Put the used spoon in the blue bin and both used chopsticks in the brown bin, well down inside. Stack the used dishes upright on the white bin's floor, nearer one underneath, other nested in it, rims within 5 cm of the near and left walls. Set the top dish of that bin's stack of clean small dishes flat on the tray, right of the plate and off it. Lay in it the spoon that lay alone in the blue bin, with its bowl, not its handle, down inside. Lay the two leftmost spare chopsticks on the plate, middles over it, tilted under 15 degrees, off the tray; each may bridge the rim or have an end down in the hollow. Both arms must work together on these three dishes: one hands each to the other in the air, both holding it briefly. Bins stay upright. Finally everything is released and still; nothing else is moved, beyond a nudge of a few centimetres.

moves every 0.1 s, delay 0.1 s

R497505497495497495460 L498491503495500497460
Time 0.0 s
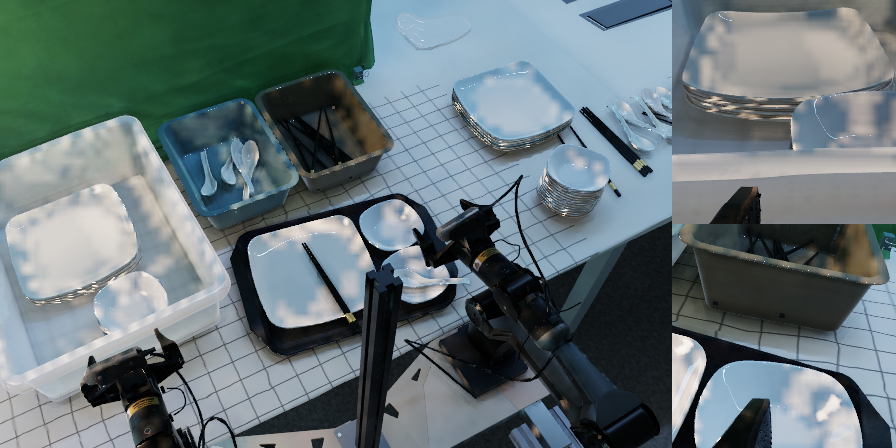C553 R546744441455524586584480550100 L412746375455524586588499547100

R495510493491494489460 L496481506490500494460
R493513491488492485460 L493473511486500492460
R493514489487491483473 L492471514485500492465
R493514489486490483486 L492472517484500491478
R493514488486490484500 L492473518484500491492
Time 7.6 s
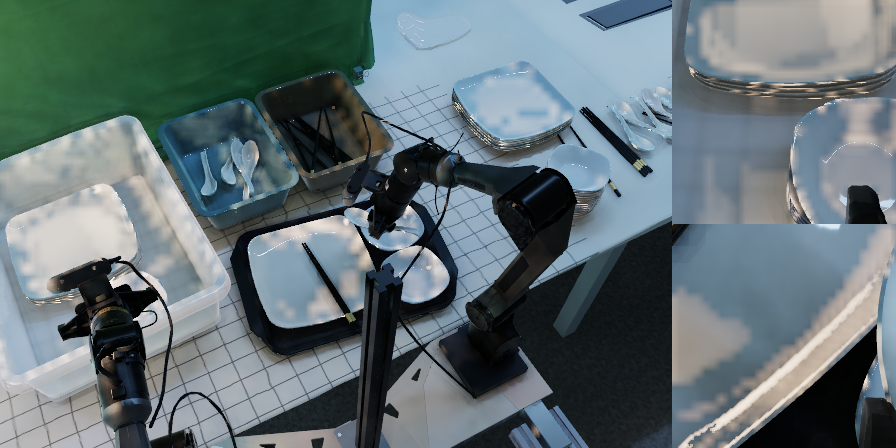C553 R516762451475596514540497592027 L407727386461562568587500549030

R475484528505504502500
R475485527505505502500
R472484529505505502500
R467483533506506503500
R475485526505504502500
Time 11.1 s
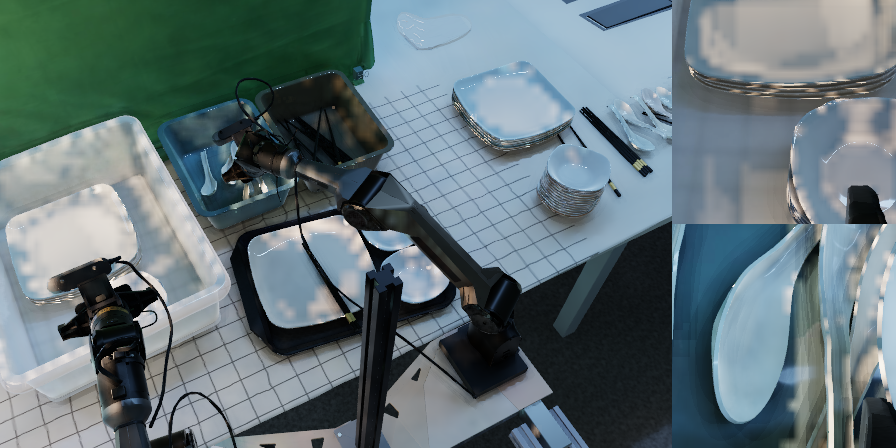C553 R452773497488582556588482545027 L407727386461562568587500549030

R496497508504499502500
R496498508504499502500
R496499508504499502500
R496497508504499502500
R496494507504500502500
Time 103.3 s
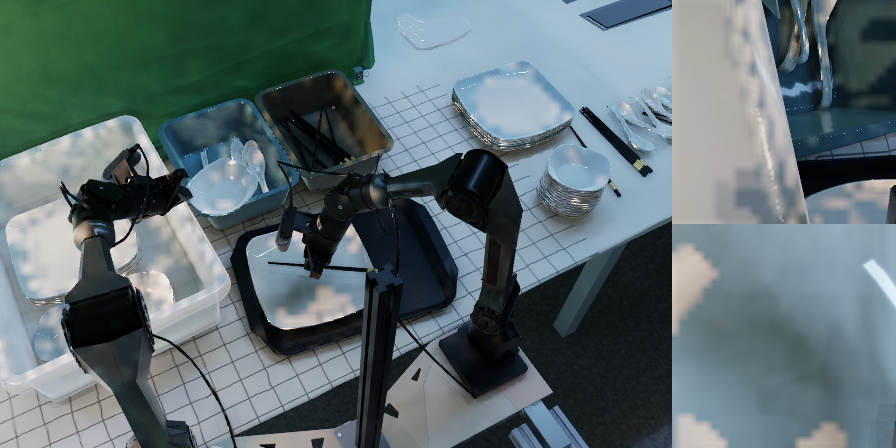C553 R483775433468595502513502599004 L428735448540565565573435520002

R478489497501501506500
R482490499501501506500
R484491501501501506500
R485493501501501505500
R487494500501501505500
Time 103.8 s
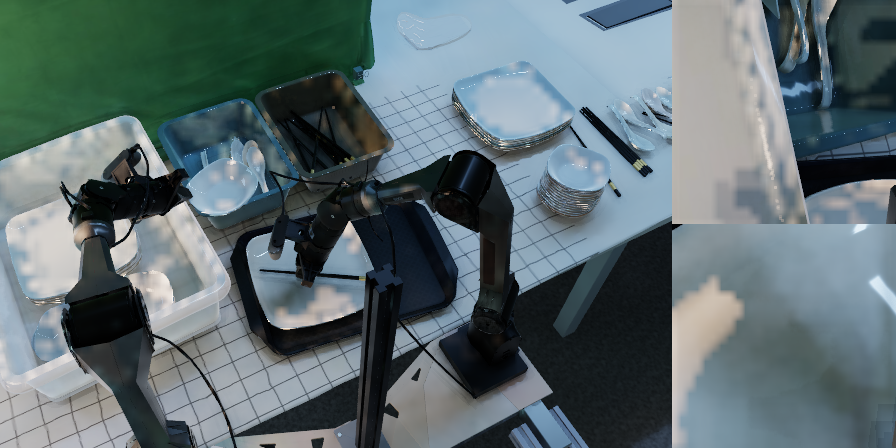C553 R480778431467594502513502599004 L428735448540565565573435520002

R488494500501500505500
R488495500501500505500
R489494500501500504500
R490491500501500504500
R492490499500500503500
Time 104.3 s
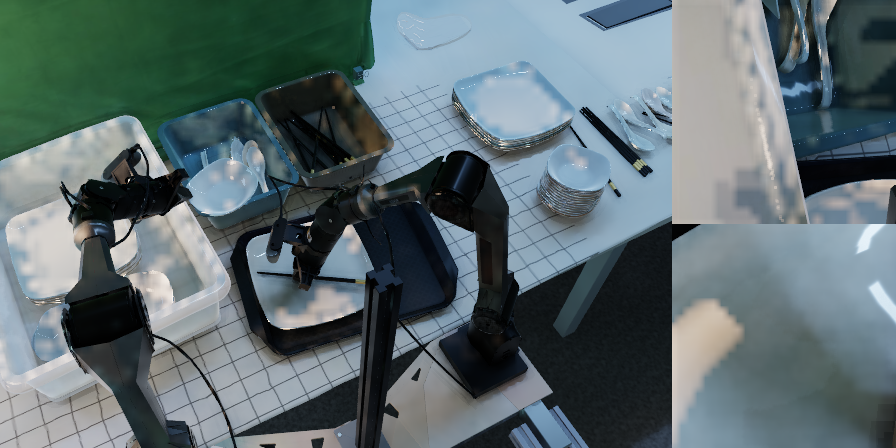C553 R478780431465594503513502599004 L428735448540565565573435520002

R492491500500500503515
R492491500500500503515
R492490500500500503509
R493489500501500503500
R494490501
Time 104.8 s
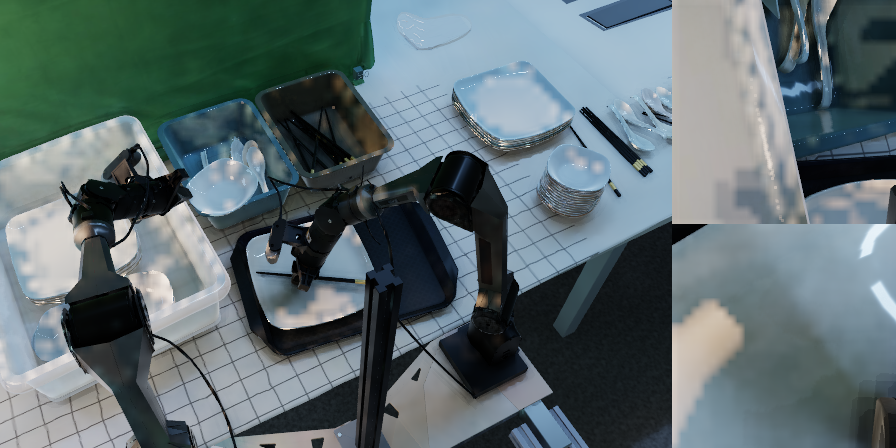C553 R478780431465594502513503599019 L428735448540565565573435520002

R495492501
R497494501
R499496500
hold
hold
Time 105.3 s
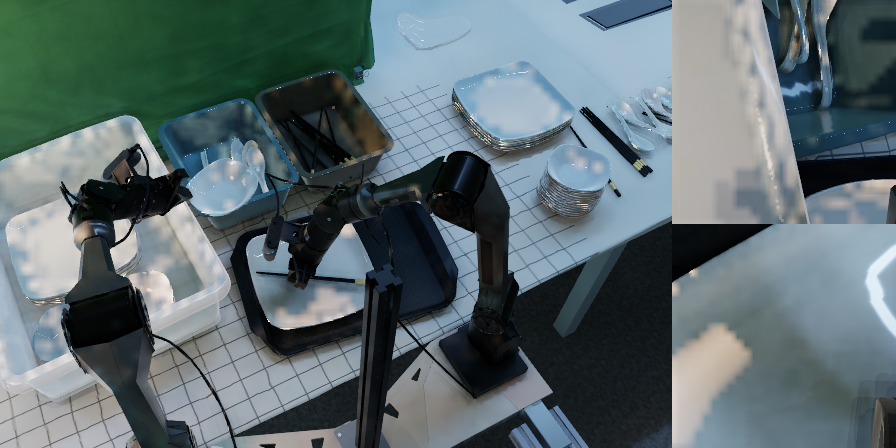C553 R476778431463593503513502599019 L428735448540565565573435520002

hold
hold
hold
R504486501499501500500
R507471501498503501500
R507464503495507502512
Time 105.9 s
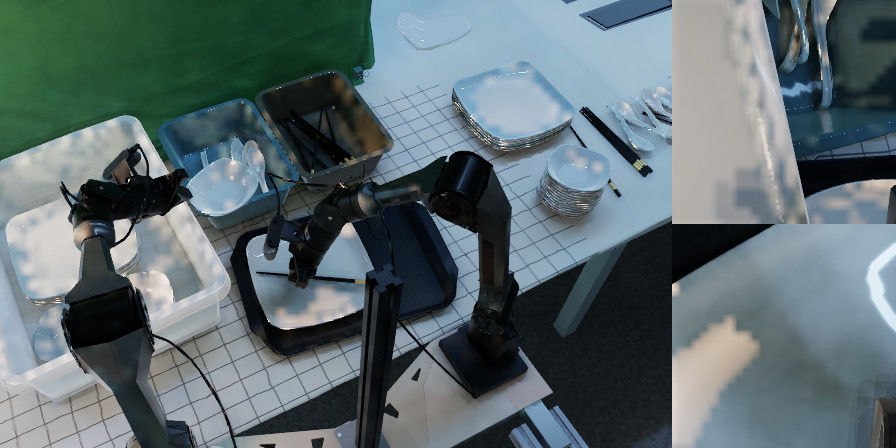C553 R477775430463593502513503599019 L428735448540565565573435520002

R506466506492511503512
R504471509488515503506
R502474510486518504500
R500475510484520505500
R499475511484520505500
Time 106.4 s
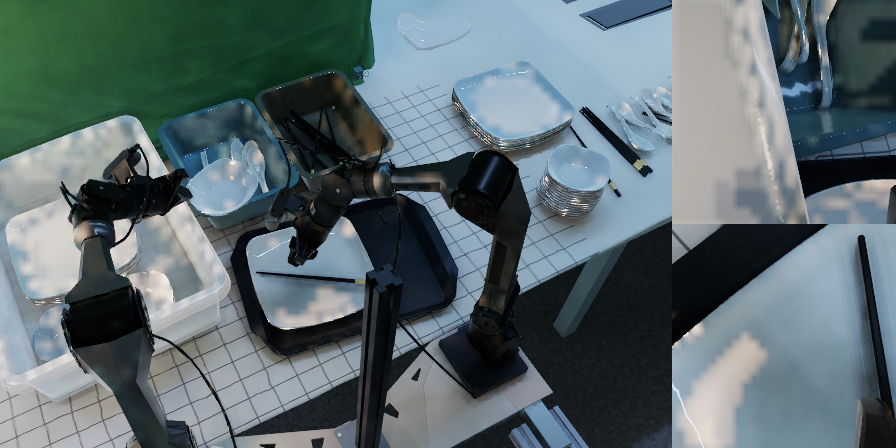C553 R478762433459591498528515595030 L428735448540565565573435520002

R498475512483520506500
R498475513483520506500
R497474513483520506500
R497474513483520506500
R497474513483520507500
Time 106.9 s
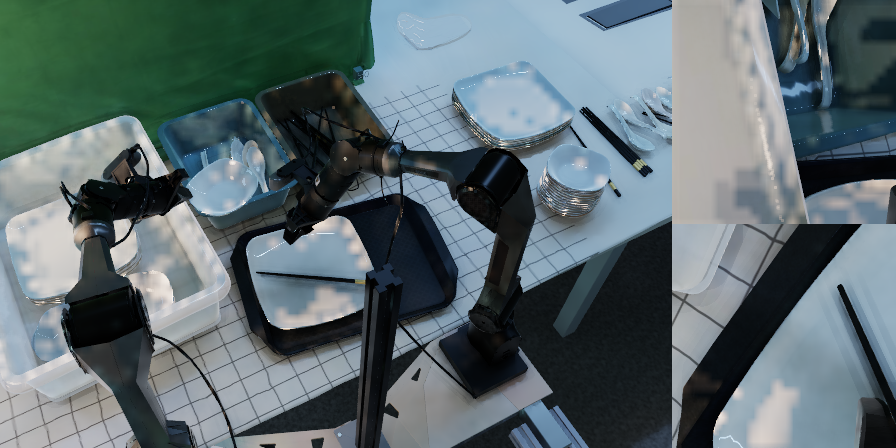C553 R477752438451587491550537578030 L428735448540565565573435520002

R497475513483519507500
R497475514483519507500
R497474514483519507500
R496475514483519507500
R496475514483519507500
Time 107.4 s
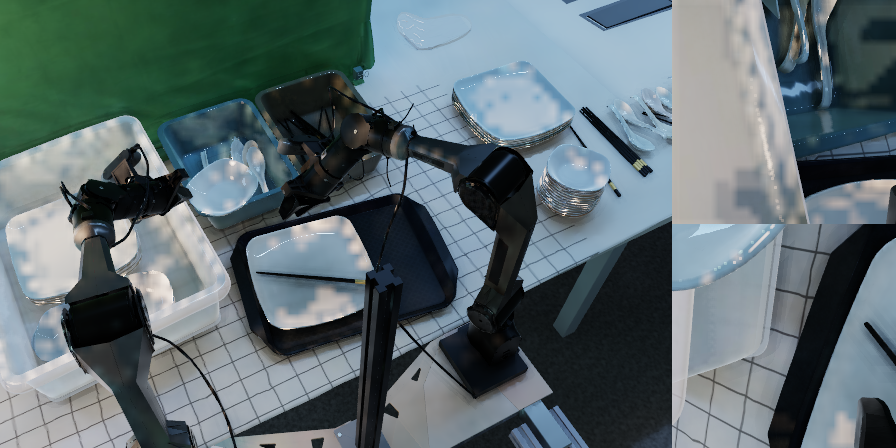C553 R476742443441580487564556552030 L428735448540565565573435520002

R495476515483518507500
R495476515483518507500
R493479514482518507500
R492482514482518507500
R491490511485514506500
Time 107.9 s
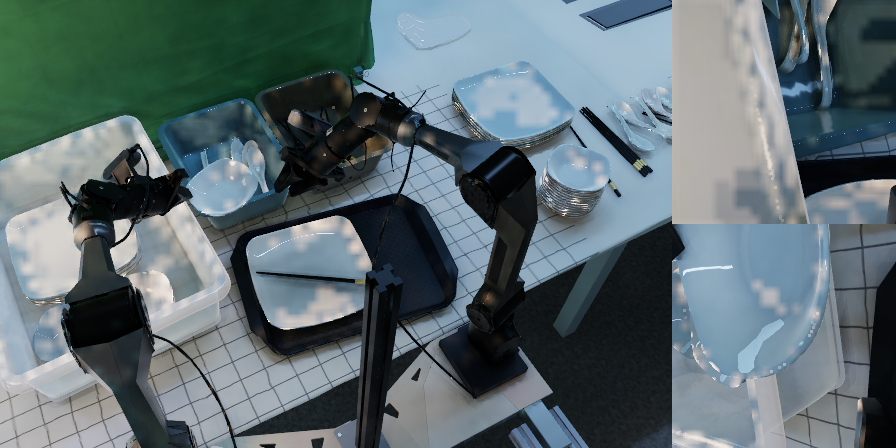C553 R473732448431571487568570522030 L428735448540565565573435520002

R490497509489510504500
R490501508491508503500
R490501508493508503500
R490501508494507503500
R493501507496505502500
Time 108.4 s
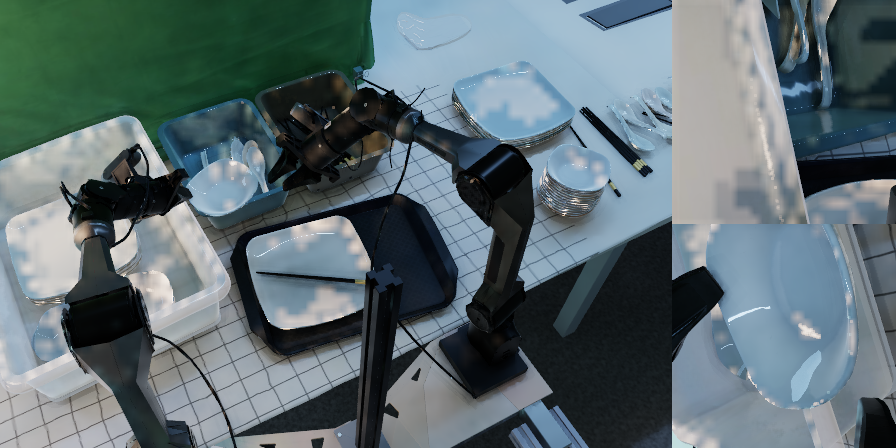C553 R471730450426566487567574504030 L428735448540565565573435520002

R495501505498503501500
R496501505
R497502505
R497502505
R498503505
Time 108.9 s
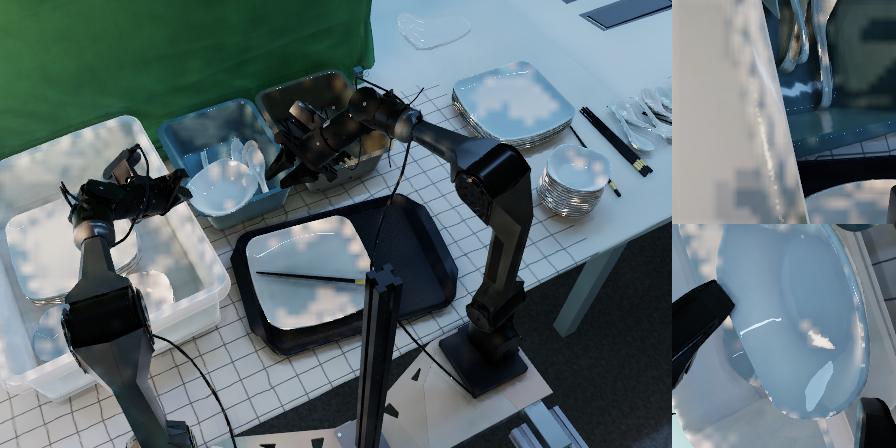C553 R470729451426566488566575500030 L428735448540565565573435520002

R498502504
R498501502
hold
hold
hold
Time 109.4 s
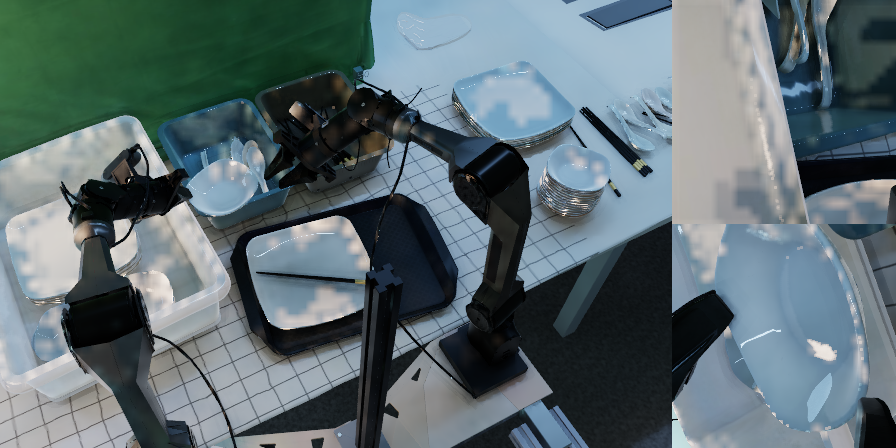C553 R469730452425565488566575499030 L428735448540565565573435520002

hold
R492501499499499497500
R484503498498498494500
R482505497497498491500
R487507495497498491500
R492508494497498493500
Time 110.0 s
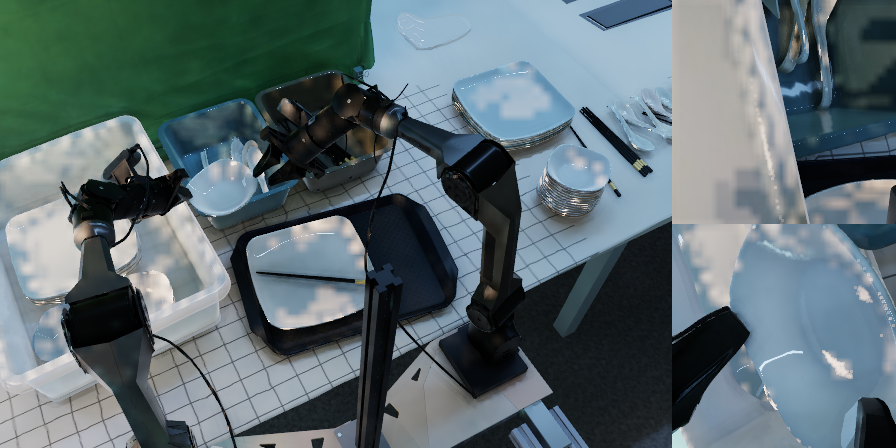C553 R463730453428568487569573499030 L428735448540565565573435520002

R494509494498498495500
R495508496499499496500
R495508496499499496500
R496507496499499496500
R496507496499499497500
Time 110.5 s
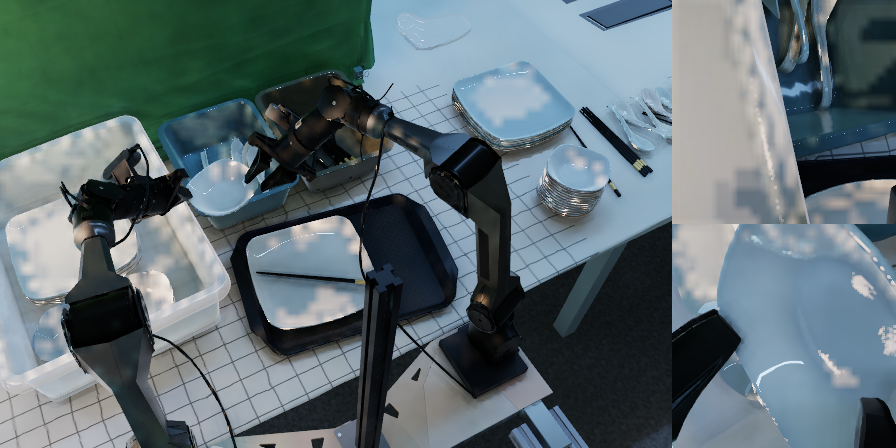C553 R460732452431571485572569498030 L428735448540565565573435520002

R497506496499499497500
R499505497
R501503498
R502502498500500498470
R502502498500499498470
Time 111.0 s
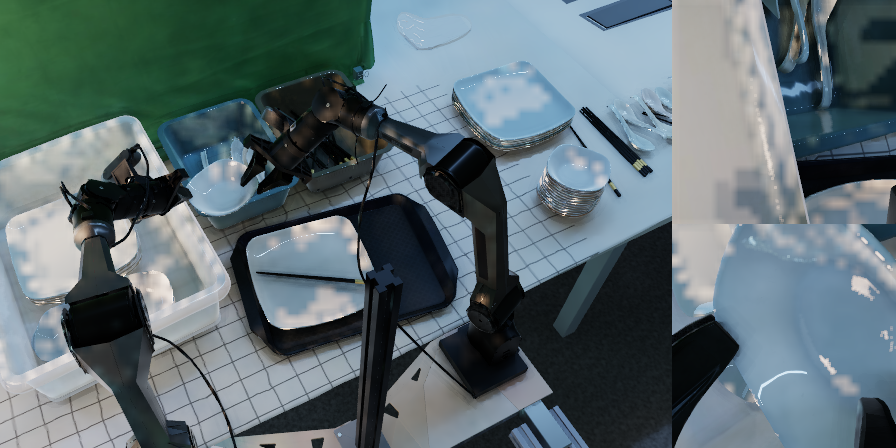C553 R458734452432572484573568498023 L428735448540565565573435520002

R503502497500499498485
R501499498
R500497499
R500497500
R500497500
R500497500
R500498500
R500498500
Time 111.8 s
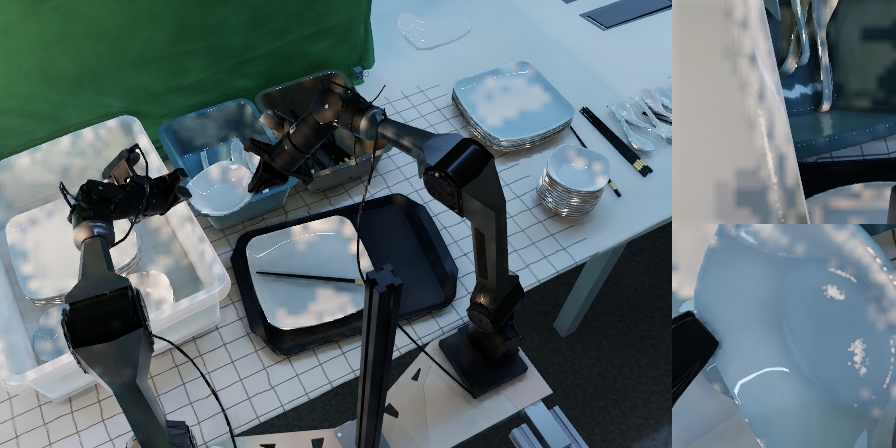C553 R459735451434574483575567499005 L428735448540565565573434521002

R500498500
R500498500
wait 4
L500500500501501500529
L500500500501501500529
L500500500501500500518
hold
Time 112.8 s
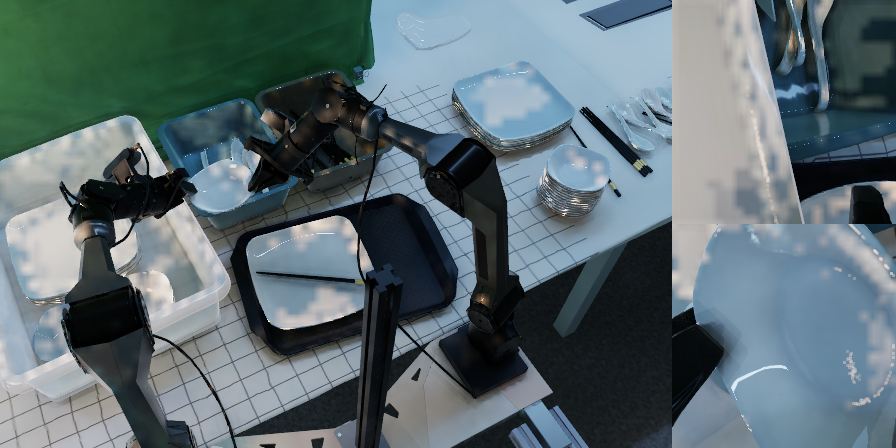C553 R459734451434573484574567497005 L428735449540564565573434519028

R499503501 L498501500
R500503500
R500502500
R500502500
R500502500
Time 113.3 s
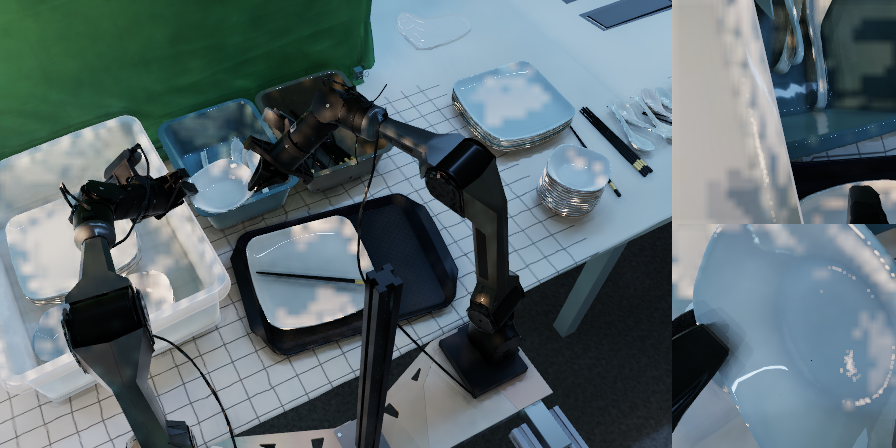C553 R459734451434573484574567498005 L429735448541564565573434519029

R500502500
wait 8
L494492489500500501500
L488483478499499503500
L489482477
R514505501500503500497 L490485472498499505500
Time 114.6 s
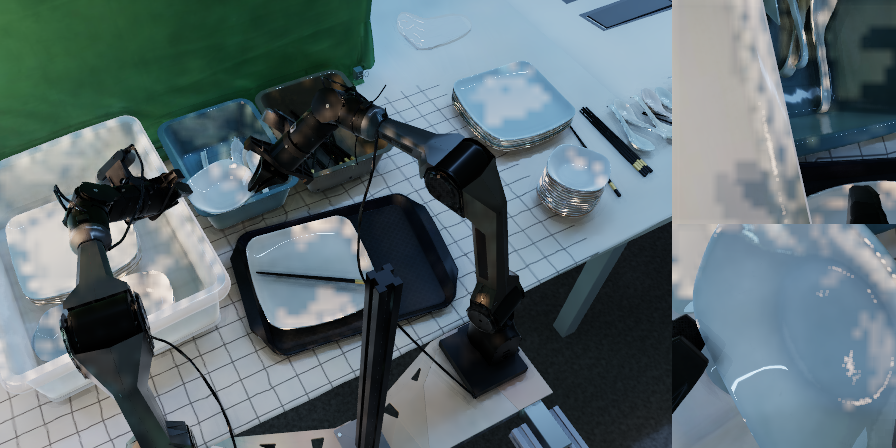C553 R459734451434573484574567499005 L426732446539564567573435520029

R528511502499507499497 L491489468498498507500
R535512502500508499497 L490491466497497509500
R539510506500510500497 L489492463497496512500
R540509506501510500497 L489494460497494514500
R538508505501510500497 L488496460497494514500
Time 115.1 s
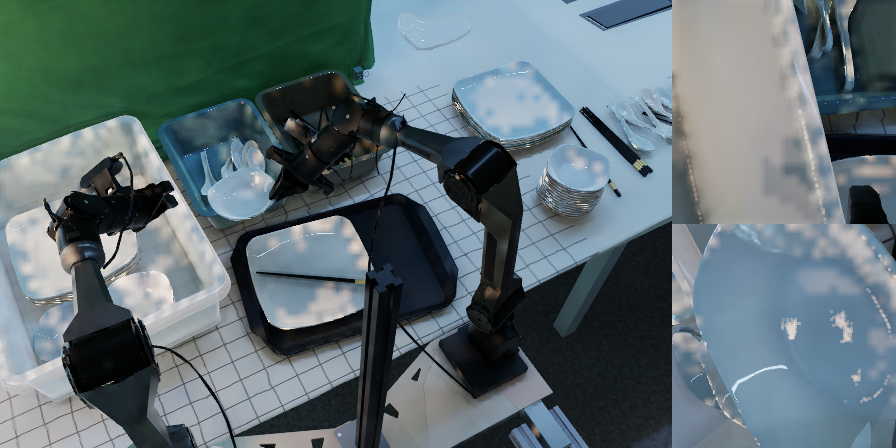C553 R470740450434575488575565492005 L422727433529569567580444523029

R539509504501510500497 L486497461498493515500
R541510504501510500497 L485497461498492516500
R540511504501510500497 L486497462498492515500
R540511503501510500497 L485497461498492516500
R541512503501510500497 L485497459499492516500
